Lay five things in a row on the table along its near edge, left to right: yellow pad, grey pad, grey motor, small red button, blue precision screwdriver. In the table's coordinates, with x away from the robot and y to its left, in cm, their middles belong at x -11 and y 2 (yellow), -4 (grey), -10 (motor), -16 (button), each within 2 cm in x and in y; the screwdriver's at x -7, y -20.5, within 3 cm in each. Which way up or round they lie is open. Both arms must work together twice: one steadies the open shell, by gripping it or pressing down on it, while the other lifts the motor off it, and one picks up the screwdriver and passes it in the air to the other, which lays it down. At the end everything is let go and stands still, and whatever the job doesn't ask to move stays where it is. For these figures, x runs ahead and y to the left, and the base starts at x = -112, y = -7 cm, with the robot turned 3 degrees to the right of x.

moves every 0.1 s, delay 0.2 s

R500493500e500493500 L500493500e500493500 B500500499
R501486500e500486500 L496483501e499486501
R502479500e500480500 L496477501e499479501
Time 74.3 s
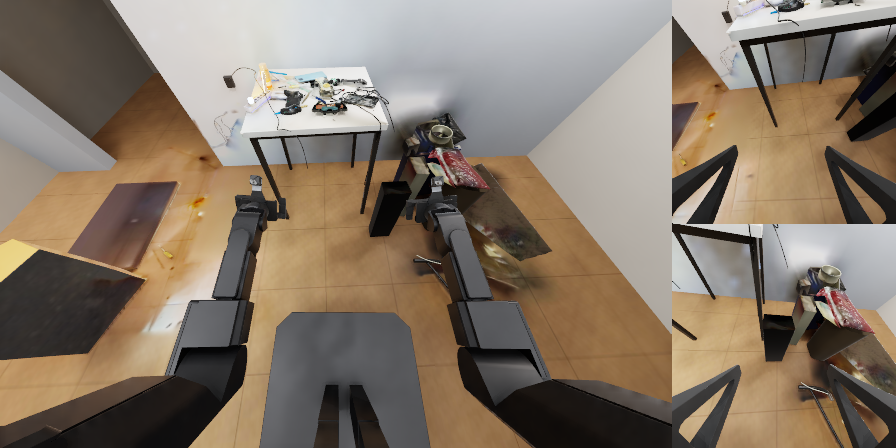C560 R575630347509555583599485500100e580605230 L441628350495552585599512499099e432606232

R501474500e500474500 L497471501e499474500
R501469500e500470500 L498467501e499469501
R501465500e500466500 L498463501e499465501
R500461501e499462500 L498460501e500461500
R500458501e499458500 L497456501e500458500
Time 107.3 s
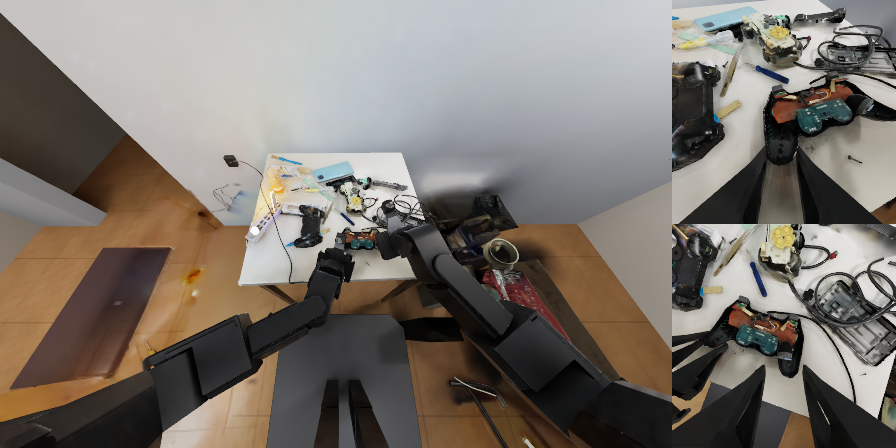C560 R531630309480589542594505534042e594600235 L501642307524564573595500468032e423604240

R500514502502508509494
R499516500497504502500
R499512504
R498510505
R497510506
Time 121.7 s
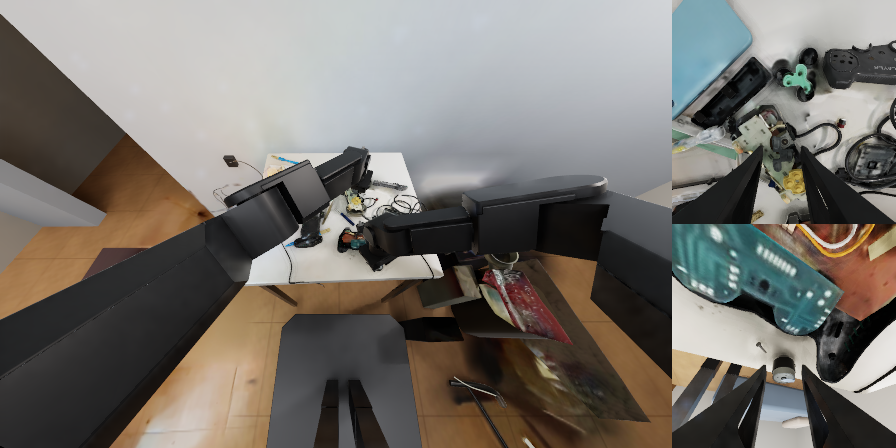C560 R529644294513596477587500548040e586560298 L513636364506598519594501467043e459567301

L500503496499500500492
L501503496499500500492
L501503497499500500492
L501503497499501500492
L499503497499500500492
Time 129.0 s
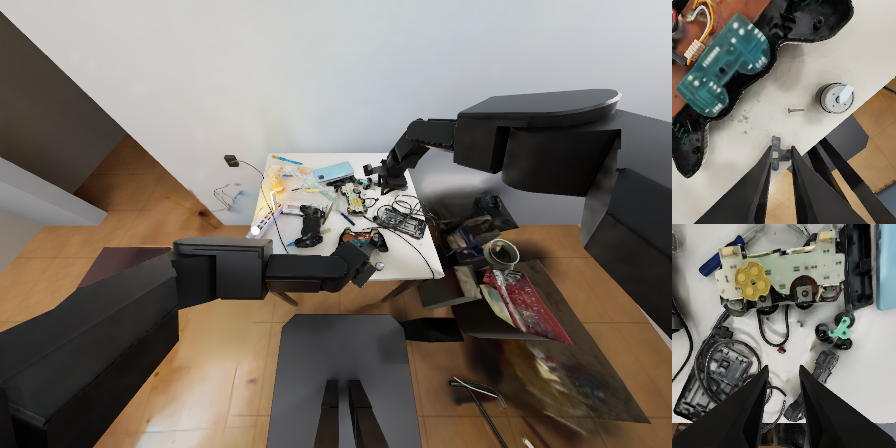C560 R537634361478598502486494599035e570537311 L511646291514598511572498430021e431584284

L503494514504501500500
R500507499500498500500 L502494512504501500500
R500513499500496500500 L502493510504501500500
R498516499499497499500 L502492508503501500500
R495512499500497499500 L501492507503501500500
R496508502 L501491507503501500500
R499503501 L502491508503501500500
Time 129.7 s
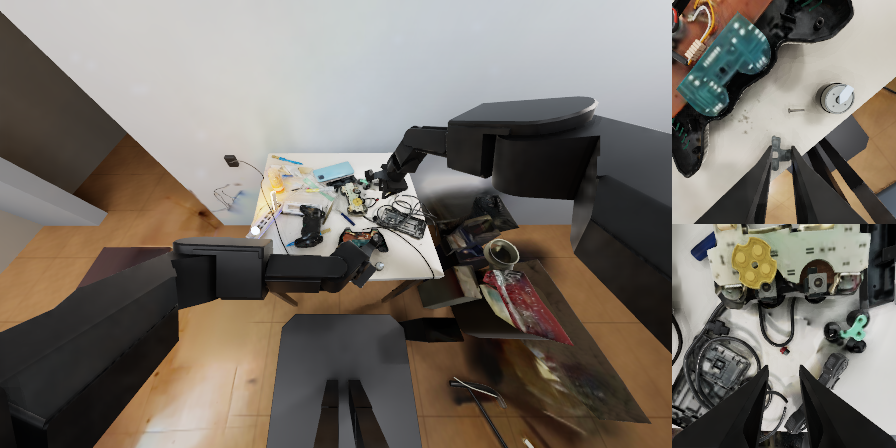C560 R538639361479598501482495598035e567540311 L511646291514598511572498430021e431584284

R498504501 L504492511503501500500
R494505501 L504493514504501500500
R494507501 L503493516504501500500
R494507500 L504494517504501500500e504489513
R496504501 L504494517503501500500
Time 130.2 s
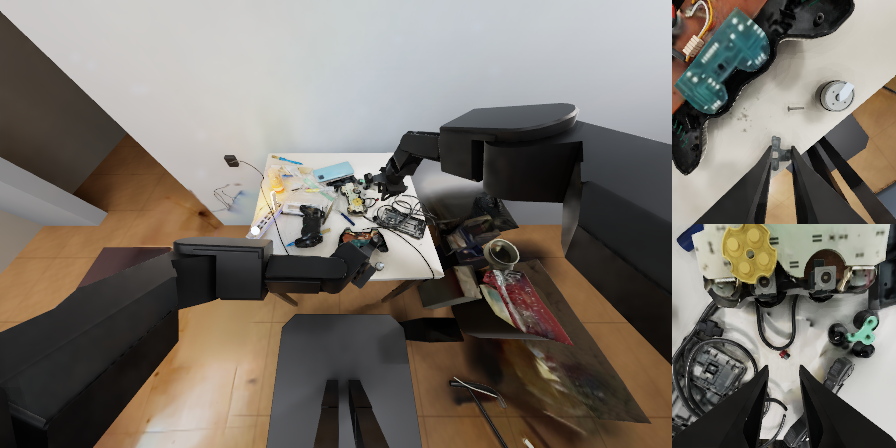C560 R538642361479598501481495598035e564542311 L511646291513598511572498431021e431584284

R497501501 L503494516504501500500
R497499502 L503494516504501500500
R495498501 L503494516504501500500
R496498501 L503495516504500500500
R495498501 L503494516504500500500
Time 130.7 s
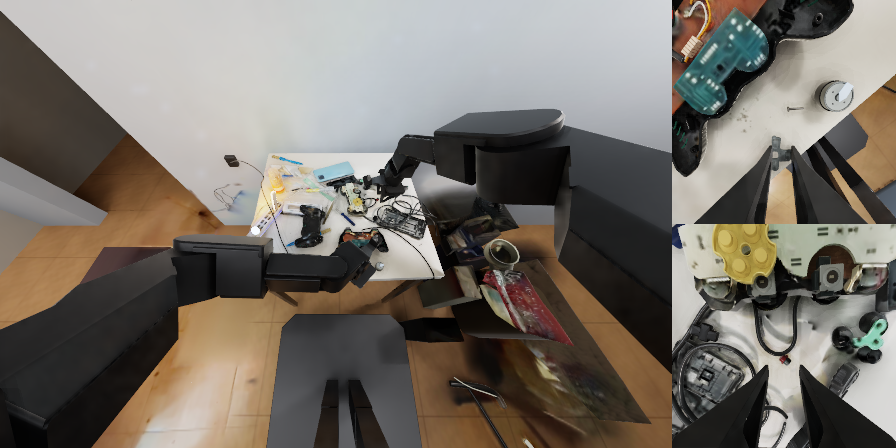C560 R538644361480598501481495598035e562544311 L511646291514598511572497430021e432583285

R495498500 L503494516504500500500
R497498501 L503494516504500500500
R498498501 L503494516504500500500
R499498500 L503494516504500500500
R499499501 L503494516504500500500
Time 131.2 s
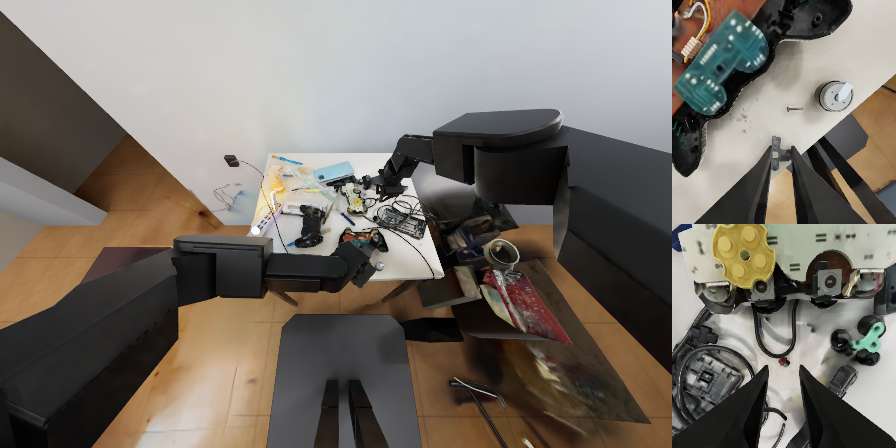C560 R537644361479598501481495598035e561544311 L511646291514598511571497430021e432583285

L503494516504500500500
L503494516504500500500
L503494516504500500500
L503494516504500500500
L503494516504500500500
L503494516504500500500
L503495516504500500500
L503494516504500500500
L503494516504500500500
R500503500 L503493516504500500500
R500506500 L503492515504500500500
R501509499 L503491515504500500500
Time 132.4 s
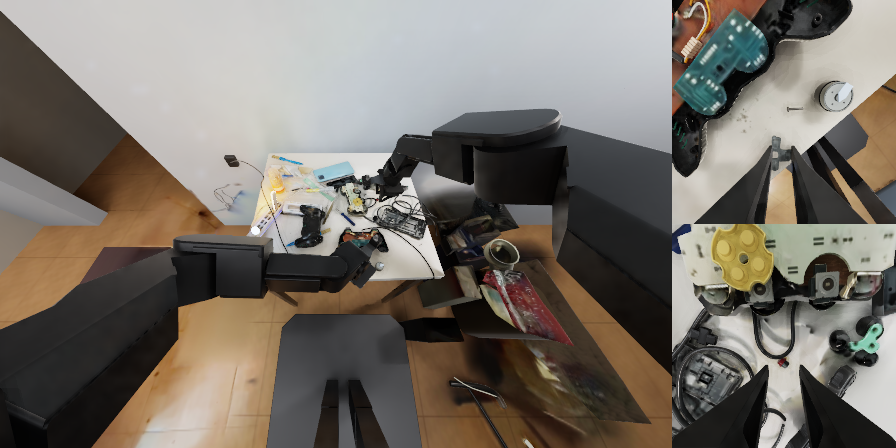C560 R536644361479598501481494598035e561544311 L511646291514598511571497430021e432583285

R501511497 L503490515504501500500
R502509497 L503490515504501500500
R503506499 L503487515504501500500
R502505498 L503484514504501500500
R503505498 L504485515504501500500
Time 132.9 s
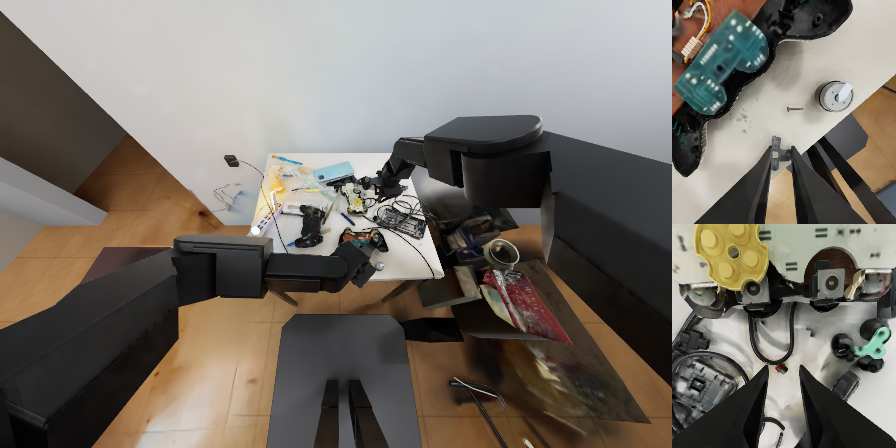C560 R536646362479598501481494598035e557546310 L511646291514599510572498430021e432583285

R502505497 L505486515505501499500
R502505497 L506486516505501499500
R502505497 L506486515505501498500
R502505497 L506486515505501498500
R502505497 L506486515504501498500
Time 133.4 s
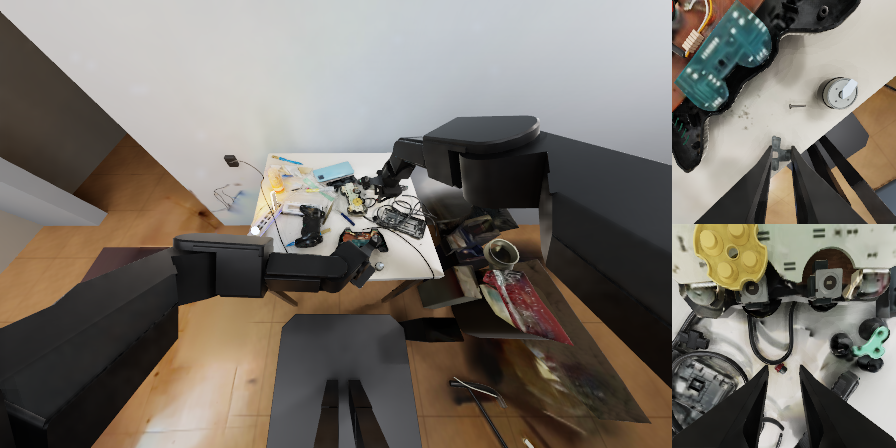C560 R536646362478598501481494598035e556546310 L510646290512599510572498431021e432583285

R502505497 L505489512503501499500
R502505497 L504494506
R502505497 L503497502
R502505497 L500498501
R502505497 L500498501
